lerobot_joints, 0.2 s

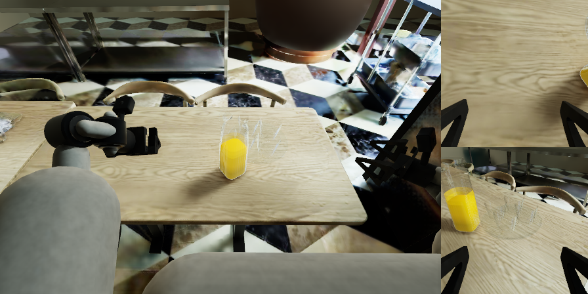R joints 33 38 41 -120 38 9 -64, 461 -329 211, 72 68 -14, 68 -73 -1, 89. L joints 8 23 26 -136 60 89 19, 490 282 202, 61 -13 -78, -2 -99 14, 89. Torso joints 658. Base. Camera 64 60 638, 70 1 -72, 1 -100 0
{"right_j1.pos": 32.9, "right_j2.pos": 37.9, "right_j3.pos": 40.8, "right_j4.pos": -119.7, "right_j5.pos": 37.9, "right_j6.pos": 8.8, "right_j7.pos": -63.8, "right_grip.pos": 99, "left_j1.pos": 8.2, "left_j2.pos": 22.9, "left_j3.pos": 25.5, "left_j4.pos": -136.0, "left_j5.pos": 59.6, "left_j6.pos": 89.4, "left_j7.pos": 19.2, "left_grip.pos": 99, "t1.pos": 657.8, "forward.pos": 0.0, "left.pos": 0.0, "turn_left.pos": 0.0}

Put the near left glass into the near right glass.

{"right_j1.pos": 32.9, "right_j2.pos": 37.9, "right_j3.pos": 40.8, "right_j4.pos": -119.7, "right_j5.pos": 37.9, "right_j6.pos": 8.8, "right_j7.pos": -63.8, "right_grip.pos": 99, "left_j1.pos": 8.2, "left_j2.pos": 22.9, "left_j3.pos": 25.5, "left_j4.pos": -136.0, "left_j5.pos": 59.6, "left_j6.pos": 89.4, "left_j7.pos": 19.2, "left_grip.pos": 99, "t1.pos": 657.8, "forward.pos": 9.1, "left.pos": 2.9, "turn_left.pos": 0.0}
